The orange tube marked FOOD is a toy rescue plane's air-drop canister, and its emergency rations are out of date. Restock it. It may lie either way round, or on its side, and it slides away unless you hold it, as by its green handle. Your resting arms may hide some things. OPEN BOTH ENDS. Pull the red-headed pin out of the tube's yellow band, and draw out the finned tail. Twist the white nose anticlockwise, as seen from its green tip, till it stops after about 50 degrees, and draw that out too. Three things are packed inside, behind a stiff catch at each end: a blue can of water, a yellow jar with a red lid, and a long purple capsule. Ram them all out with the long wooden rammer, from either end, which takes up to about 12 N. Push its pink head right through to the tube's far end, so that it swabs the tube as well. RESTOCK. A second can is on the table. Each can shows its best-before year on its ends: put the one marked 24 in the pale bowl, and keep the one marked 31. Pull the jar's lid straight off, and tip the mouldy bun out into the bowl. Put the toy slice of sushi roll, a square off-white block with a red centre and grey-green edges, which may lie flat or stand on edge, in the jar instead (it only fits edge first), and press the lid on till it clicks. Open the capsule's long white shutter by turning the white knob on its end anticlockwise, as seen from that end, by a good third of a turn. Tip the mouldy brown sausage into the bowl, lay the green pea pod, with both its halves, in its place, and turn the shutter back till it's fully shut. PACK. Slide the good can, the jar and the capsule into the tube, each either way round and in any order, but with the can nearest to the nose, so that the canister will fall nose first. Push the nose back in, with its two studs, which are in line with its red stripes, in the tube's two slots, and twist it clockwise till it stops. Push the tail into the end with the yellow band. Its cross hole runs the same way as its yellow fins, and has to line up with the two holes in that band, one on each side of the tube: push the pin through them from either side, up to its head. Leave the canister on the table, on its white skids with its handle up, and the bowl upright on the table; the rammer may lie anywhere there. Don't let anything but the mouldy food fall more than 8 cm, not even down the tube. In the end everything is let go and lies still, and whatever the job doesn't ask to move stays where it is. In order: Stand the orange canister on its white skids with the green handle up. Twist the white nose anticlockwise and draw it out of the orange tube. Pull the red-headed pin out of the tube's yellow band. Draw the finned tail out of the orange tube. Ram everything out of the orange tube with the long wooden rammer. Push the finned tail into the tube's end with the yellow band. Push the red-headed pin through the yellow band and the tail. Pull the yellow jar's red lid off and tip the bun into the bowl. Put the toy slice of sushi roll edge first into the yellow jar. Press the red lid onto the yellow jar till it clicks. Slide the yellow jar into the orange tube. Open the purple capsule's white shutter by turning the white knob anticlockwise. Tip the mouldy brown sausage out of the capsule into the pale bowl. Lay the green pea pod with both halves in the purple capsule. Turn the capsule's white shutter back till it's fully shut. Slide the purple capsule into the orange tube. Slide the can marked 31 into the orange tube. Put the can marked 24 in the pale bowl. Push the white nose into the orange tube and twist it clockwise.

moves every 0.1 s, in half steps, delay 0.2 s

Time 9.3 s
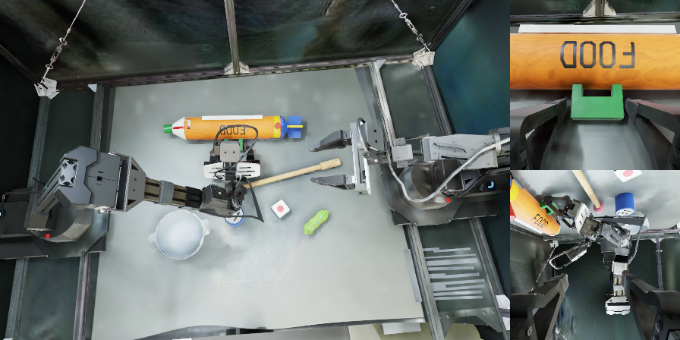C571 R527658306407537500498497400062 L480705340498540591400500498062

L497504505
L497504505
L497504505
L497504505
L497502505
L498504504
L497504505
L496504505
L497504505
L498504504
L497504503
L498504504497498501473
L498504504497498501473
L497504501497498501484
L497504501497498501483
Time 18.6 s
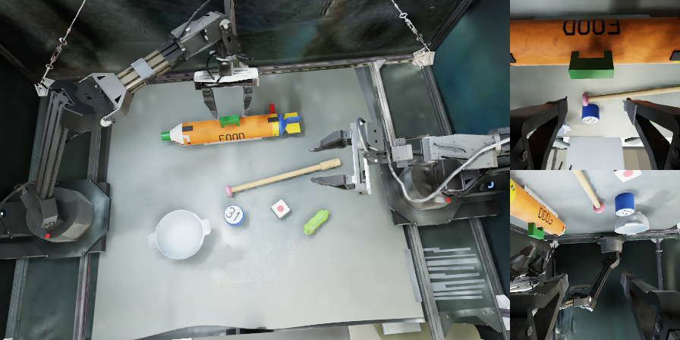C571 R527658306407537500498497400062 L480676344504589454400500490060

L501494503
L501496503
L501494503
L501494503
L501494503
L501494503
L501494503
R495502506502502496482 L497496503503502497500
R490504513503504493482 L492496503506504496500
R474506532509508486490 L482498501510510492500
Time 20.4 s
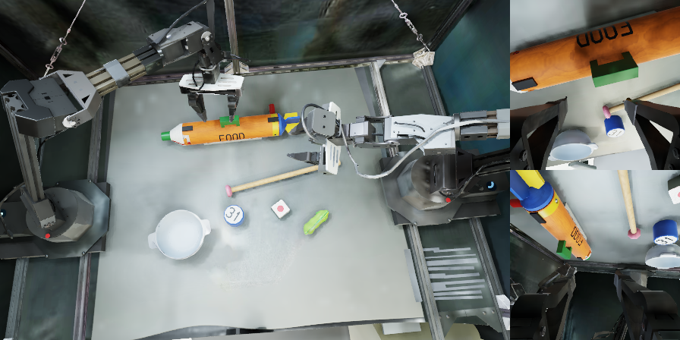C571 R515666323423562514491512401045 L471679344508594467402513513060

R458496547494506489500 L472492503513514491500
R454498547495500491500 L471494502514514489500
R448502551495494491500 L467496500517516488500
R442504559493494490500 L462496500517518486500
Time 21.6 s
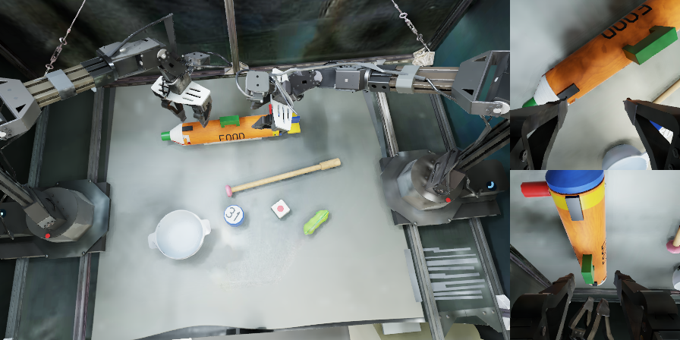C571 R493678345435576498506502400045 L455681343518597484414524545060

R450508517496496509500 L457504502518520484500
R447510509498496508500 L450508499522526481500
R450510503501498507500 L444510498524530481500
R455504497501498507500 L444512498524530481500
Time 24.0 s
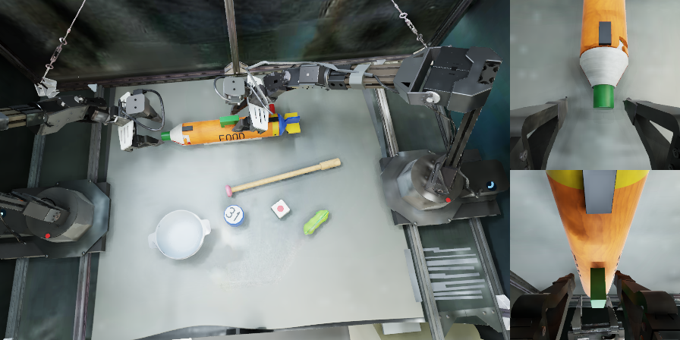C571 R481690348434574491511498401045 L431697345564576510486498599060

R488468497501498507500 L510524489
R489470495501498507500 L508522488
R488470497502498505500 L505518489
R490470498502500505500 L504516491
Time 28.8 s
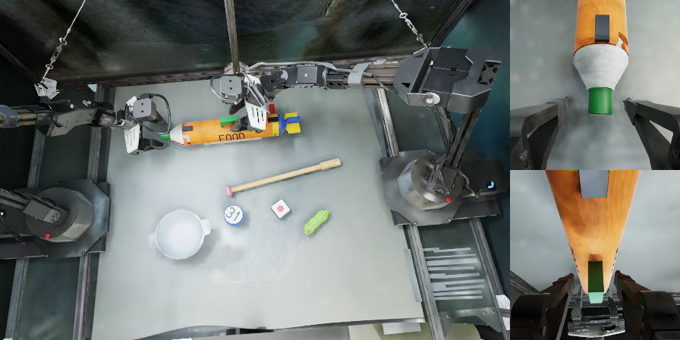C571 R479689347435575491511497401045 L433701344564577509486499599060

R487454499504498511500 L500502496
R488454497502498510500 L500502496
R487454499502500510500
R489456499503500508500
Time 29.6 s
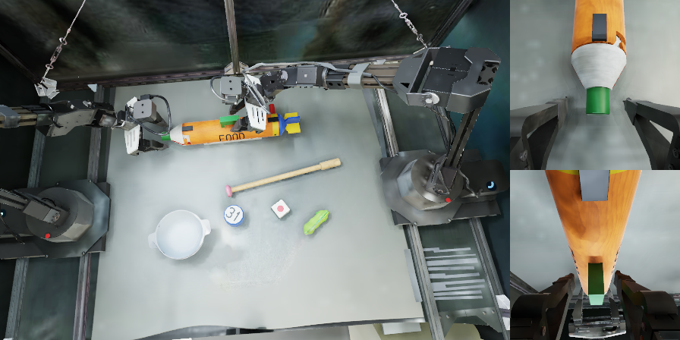C571 R480691347436576490511496401045 L433701344563577509487500599060

R496478500
R496482498
R498492499499500502500
R501498498
R500492500
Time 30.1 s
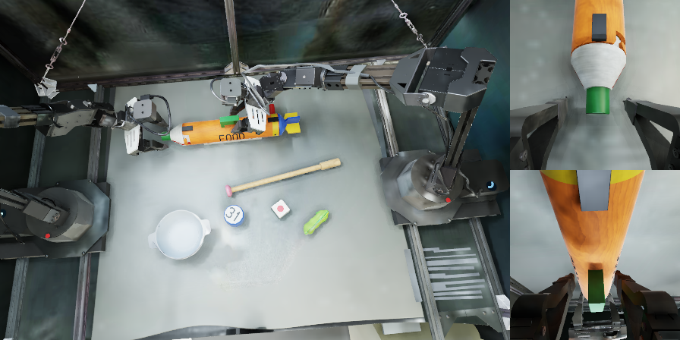C571 R480692347436576490511496401045 L433701344563577509487500599060

R498488499
R500490500
R500490500
R500490500
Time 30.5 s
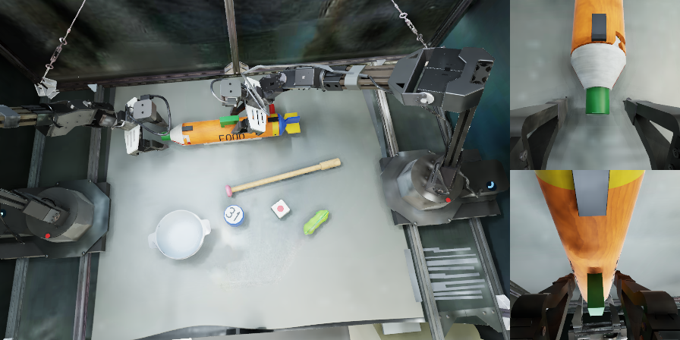C571 R480692347436576490511496401045 L433701344563577509487500599060

R500490500
R500490500
R501490498
R501490498
R501490498
R498490499
R501490498
R498490499
R500490500
R500490500
R500490500
R500490500
R500490500
R500490500
R500490500
R500490500
R500490500
R500490500
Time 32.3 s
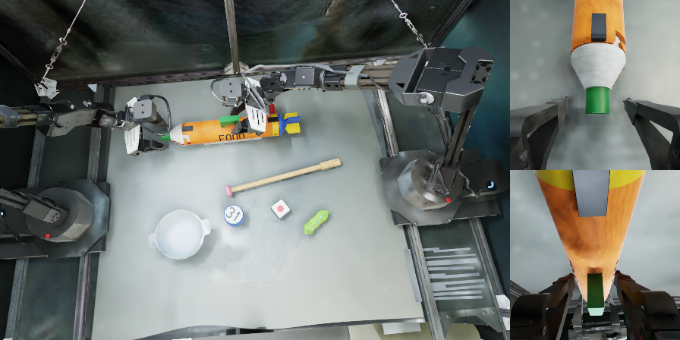C571 R480692347436576490511496401045 L433701344563577509487500599060

R498490499
R498492499
R498492499
R498492499
R498492499
R498492499
R499492502
R499492502
R497492501
R498492499
R498492499
R497492501
R497492501
R496494500
R496492500
R496492500 L501500498500500500460
R496492500 L501500498500500500460
R497492501 L500500500500500500461
R496492500 L501500498500500500480
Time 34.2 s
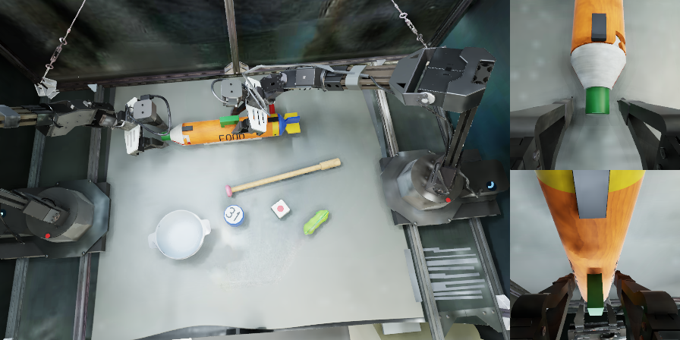C571 R480692347436576490511496401045 L433701344563577509487500599028

R497492501 L500500500500500500485
R497492501 L500500500500500500485
R497492501 L500500500500500500485
R497494501
R497494501
R497496501
R497496501
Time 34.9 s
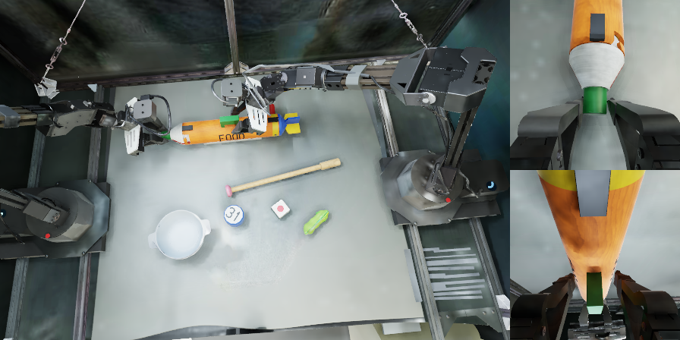C571 R480691347436576490511496401045 L433701344563577509487500599024

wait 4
R504490502
R510486502
R522468504
R535462505
R531472505
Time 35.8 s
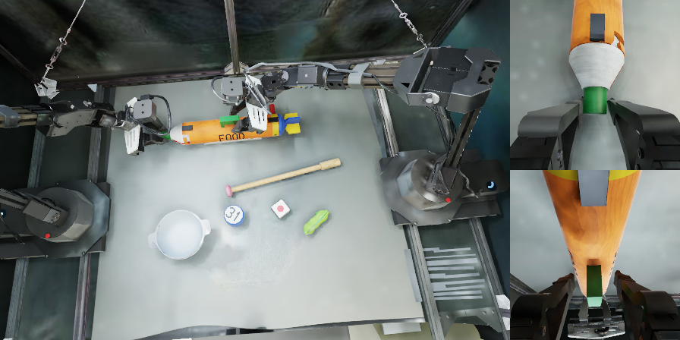C571 R481688347435575490511497401045 L433701344563577509487500599024

R525476503501500498500
R520476500500500500500
R518476499
R520482500500502500500
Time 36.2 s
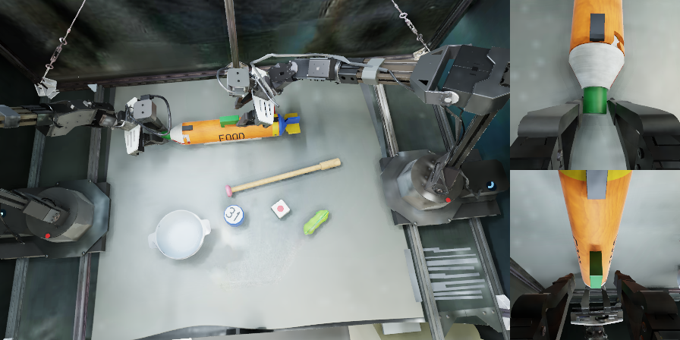C571 R484681348434575491512498401045 L433701344563577509487500599024

R515492500
R511496501
R507496499500500500500
R507494499
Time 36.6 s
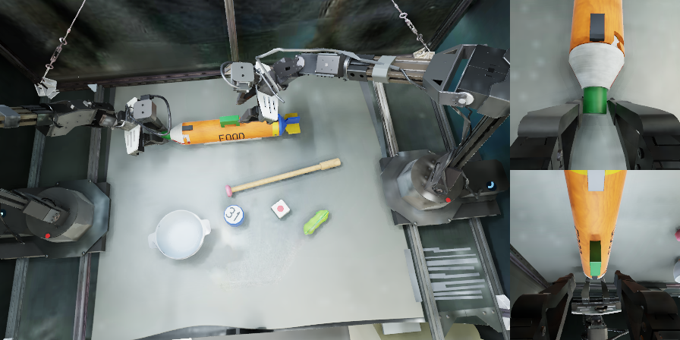C571 R486676348433574492511499401045 L433701344563577509487500599024

R506494501500500500500
R506498501
R503504499
R498506499500502500500
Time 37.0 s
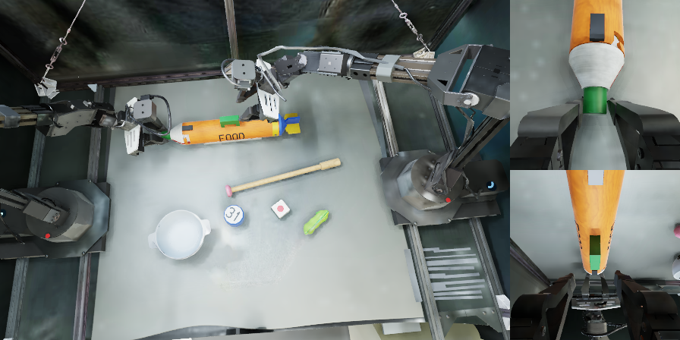C571 R486674348432573492512500401045 L433701344563577509487500599024

R498508499
R500508500
R502510496
R503510497
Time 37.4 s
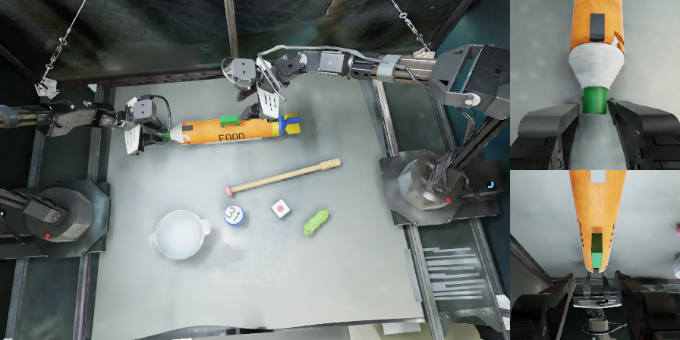C571 R485674349431572493511500401045 L433701344563577509487500599024

R503510497
R503510497
R503510497
R503510497
R501510498
R501508498
R501506498
R501506498
R501508498
R501506498
R501508498
R501506498
R501506498
R501506498
R501506498
R501506498
R501504498
R501504498
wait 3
R500508500
R502514501
R502512501
R504512502
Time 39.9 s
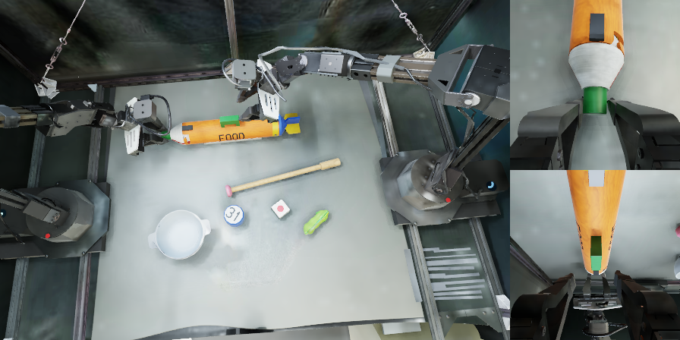C571 R486675349432573493510500401045 L433701344563577509487500599024

R505514503
R505514504
R505512504
R505508504
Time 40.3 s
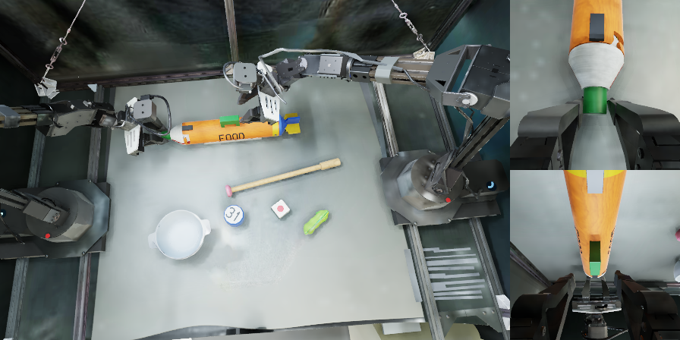C571 R486677348432573492511500401045 L433701344563577509487500599024

R504504506
R504504506
R502502505
R502502505
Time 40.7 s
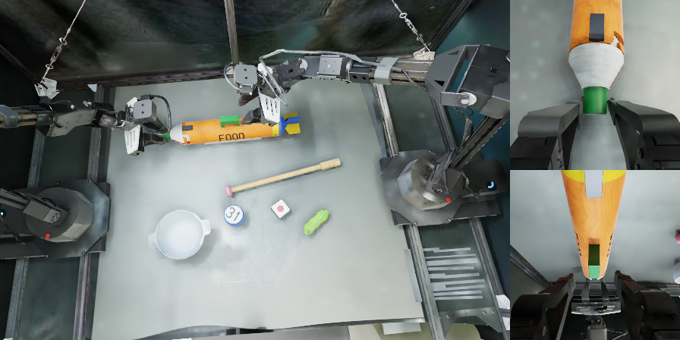C571 R487678348432573492511500401045 L433701344563577509487500599024

R502502505
R502502505
R502500505
R502500505
R502500505
R503500503
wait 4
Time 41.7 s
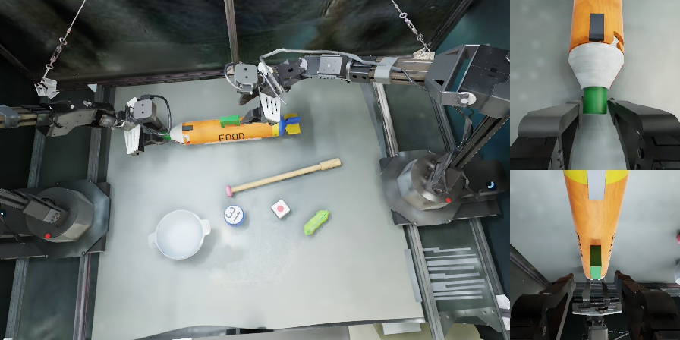C571 R487678349432573492511500401045 L433701344563577509487500599024

R494506499
R486512498
R478520499
R470518497
R467514496
R470508493
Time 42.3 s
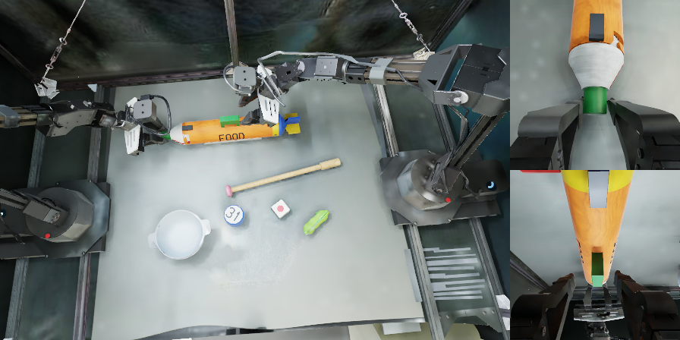C571 R485682349433574493510499400045 L433701344563577509487500599024

R474504494
R477502494
R478502494
R478504494
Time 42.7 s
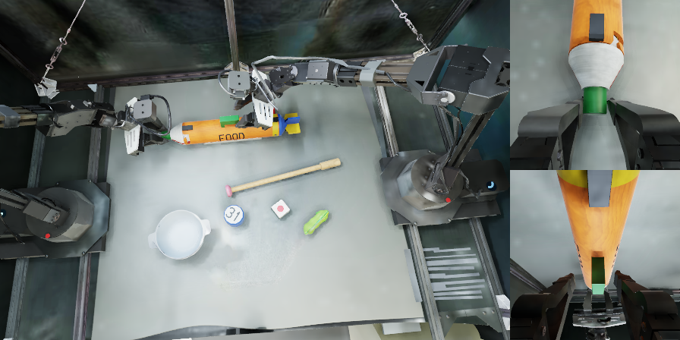C571 R483686349433574493510499400045 L433701344563577509487500599024

R480500495
R481496493
R483494494
R485492495
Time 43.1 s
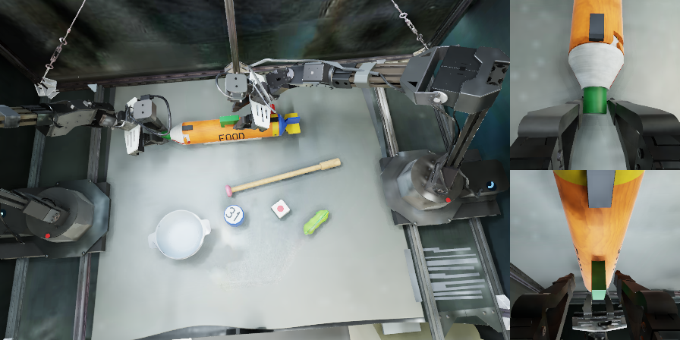C571 R481687349433574493510499400045 L433701344563577509487500599024

R487490494
R488490497
R488490497
R489490495
R489490495
R489490495
R489490495
R489490495
R489490495
R491490496
R496496500
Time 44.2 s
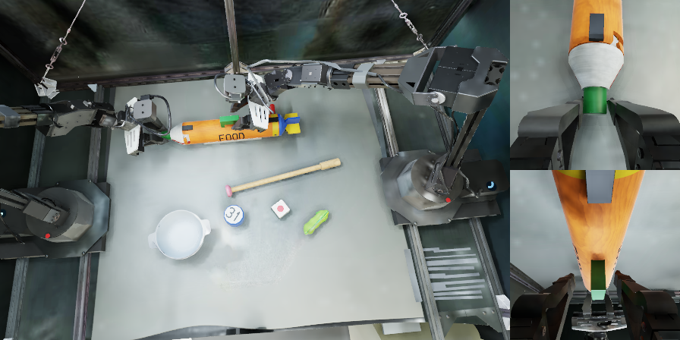C571 R480687348432573493510499401045 L433701344563577509487500599024

R497496501
R499496502
R499496502
R499498502500500500460
R499496502500500500460
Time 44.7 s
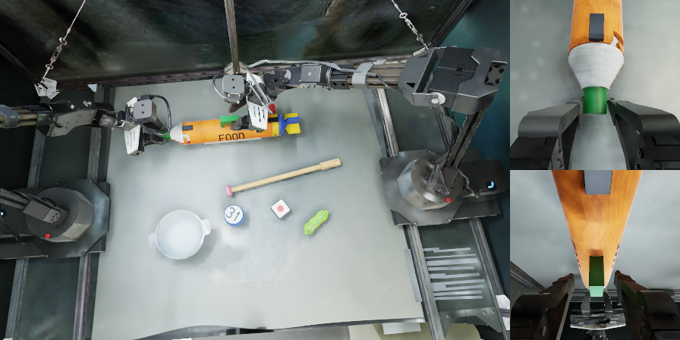C571 R479687348432573493510499401045 L433701344563577509487500599024

R499498502500500500470
R501498503500502500485
R501498503500502500485
R501500503500502500485
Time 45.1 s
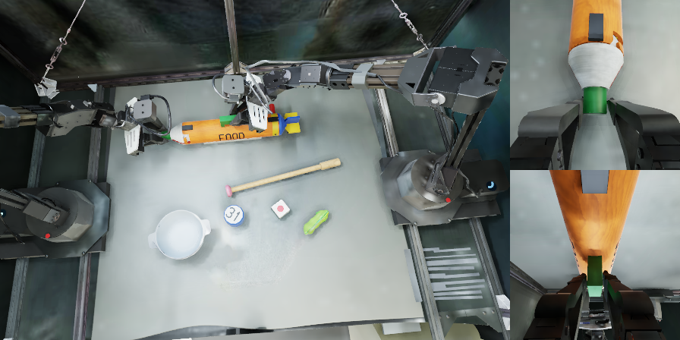C571 R479687348432573492511500401016 L433701344563577509487500599024

R499496502
R499496502
hold
R499496502
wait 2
L501500498496500498490
L503500499494500499490
L503500499484500497490
L505498498476500495490
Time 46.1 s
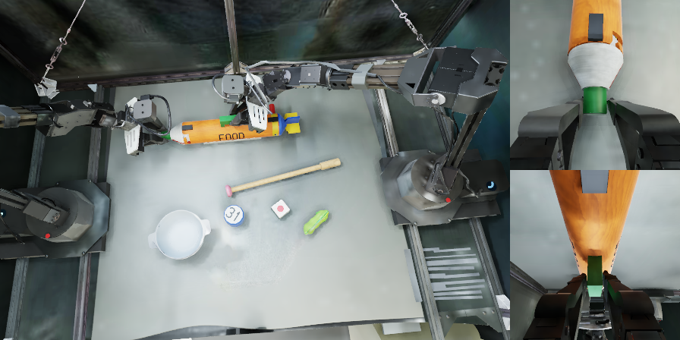C571 R479687348432573493511500401016 L433701343563577508487501599024

L505498498465500495490
L505498498459500494490
L504496495455500492490
L503494497454500494490
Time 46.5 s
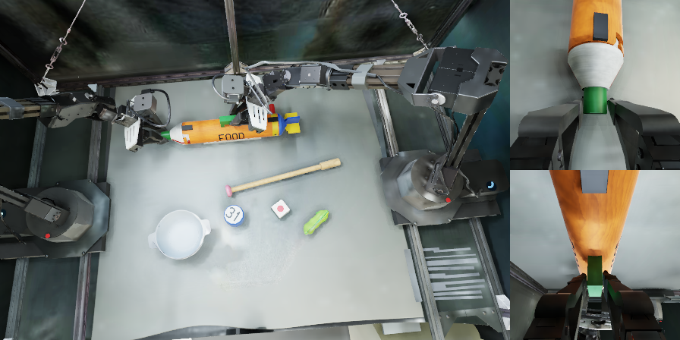C571 R479687348432573493510500401016 L433701343565576494487519597024

L503494497454500494490
L503494497452500493490
L503494497452500493490
L503494499452498493490
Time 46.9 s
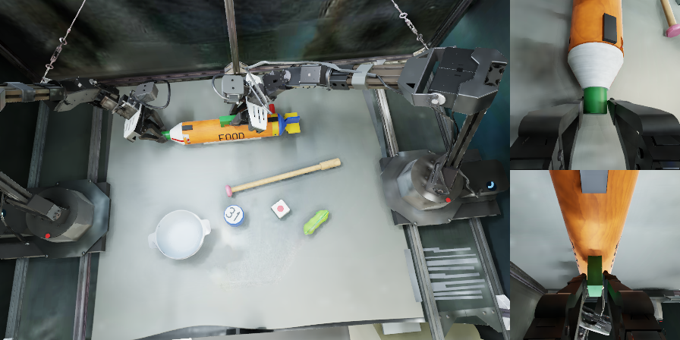C571 R479687348432573493510500401016 L433701342567569473488546588024

L503494499454498494490
L503494499454498494490
L503494499459498494490
L503494499465500495490
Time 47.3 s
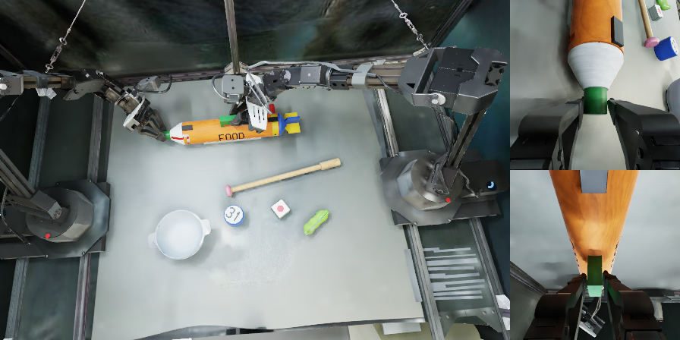C571 R479687348432573493510500401016 L433701342569557456490569572024

L499494502478500496490
L495496502488500497490
L487494500499500497490
L476496500503500499490
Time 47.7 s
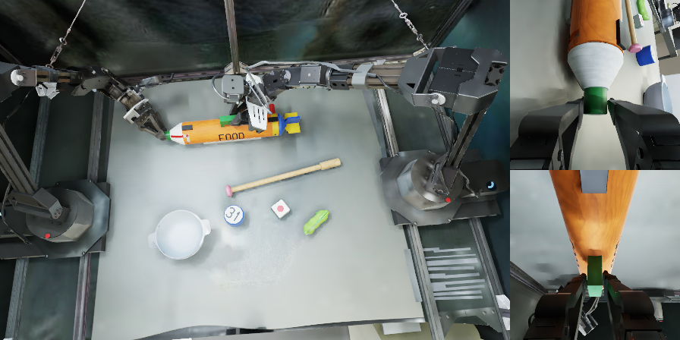C571 R479687348432573493510500401016 L433701341570548447491580560024

L465496499
L453492496
L450486499507498499490
L453478500510498498490
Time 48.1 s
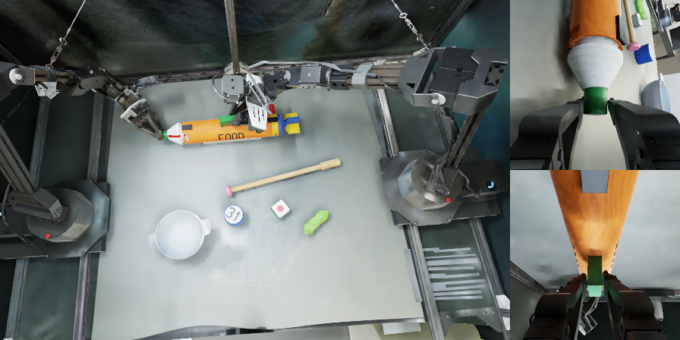C571 R479686348432573493510500401016 L429700341571547447491580560024

L465468508519498493490
L473464512526498492490
L480468524535496492490
L487474532540494490490
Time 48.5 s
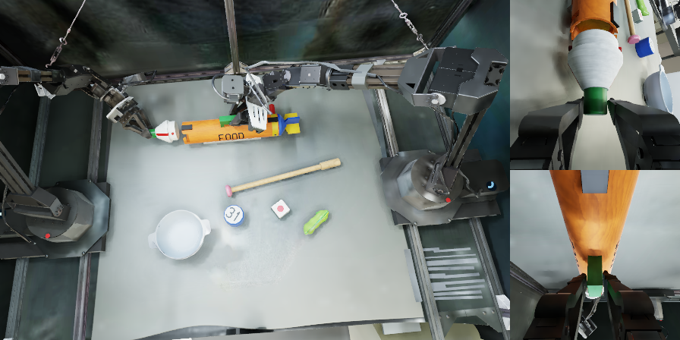C571 R479687348432573493510500401016 L423697342572551453492574567024

L494482541543492487490
L498486547545492488490
L500490553545492488490
L502494554545492488490
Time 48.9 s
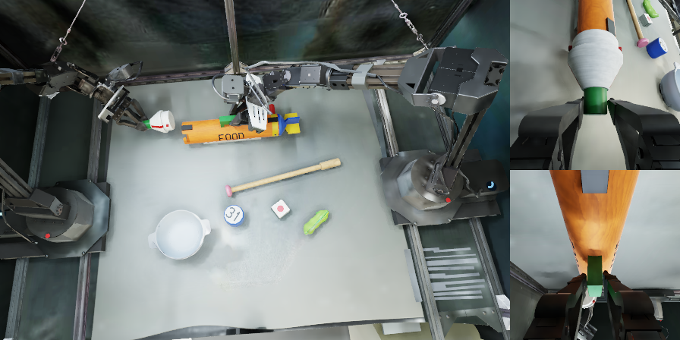C571 R479687348432573493510500401016 L421694349577556469494555583024

L503500554545492488490
L504506553544492490490
L503512550543490489490
L503518546541490488490
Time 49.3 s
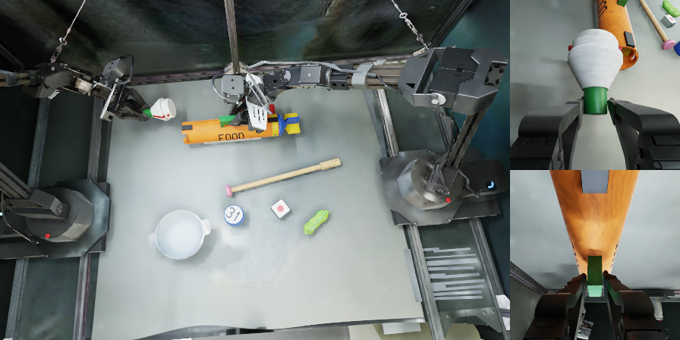C571 R479687348432573493510500401016 L422695359581557487494530595024

L501528536534490489490
L499530526526492492490
L498526514518494495490
L498522508510494498490
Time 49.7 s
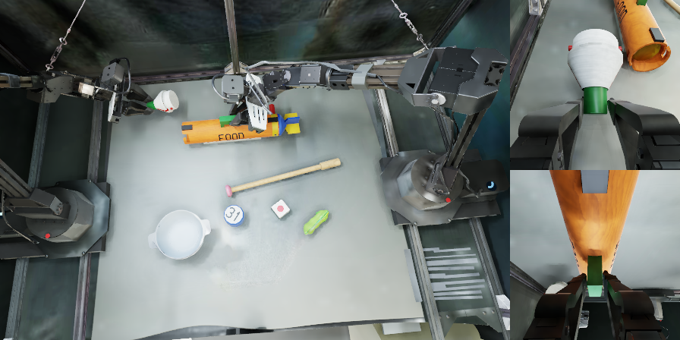C571 R479687348432573493510500401016 L423698366585553503492506599024

L497520503505496498490
L497520501
L497518501503498497490
L497516501
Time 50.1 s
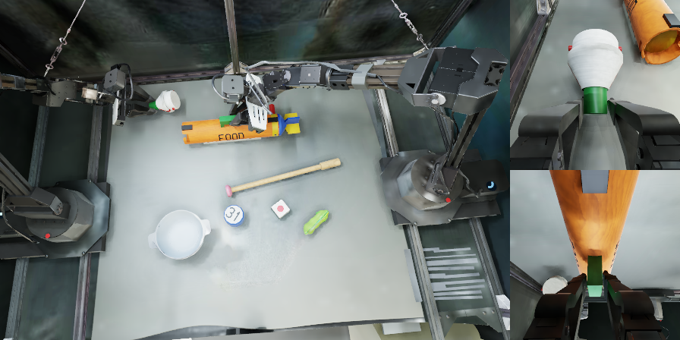C571 R479687348432573493510500401016 L423702368585552508490501600024

L497516497
L497512497
L497508497
L497504497
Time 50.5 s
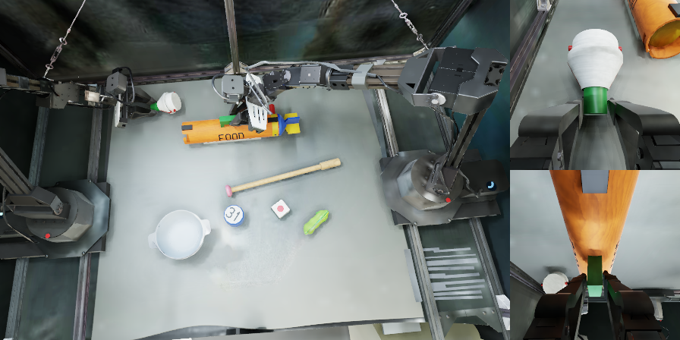C571 R479687348432573493510500401016 L423705368585551509490499599024

L497502497
L497502497
L497502497
L497500497
L497500497
L497500497
L497500497
L497500497
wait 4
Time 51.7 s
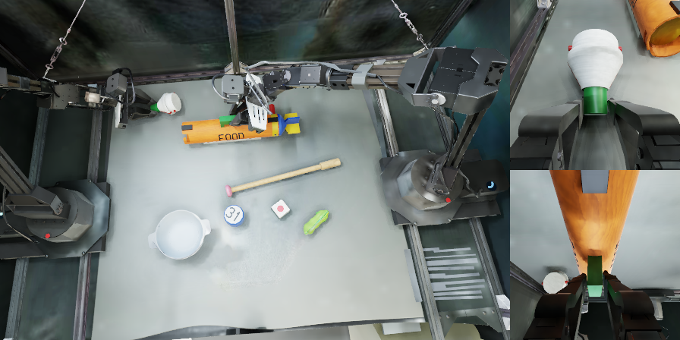C571 R479687348432573493510500401016 L422705368586551509489500599024

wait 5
R500500500500500500529 L500500500500500500523
R500500500500500500529 L500500500500500500523
R500502500500498500523 L500500500500500500517
R500508500498500499505
R500508500
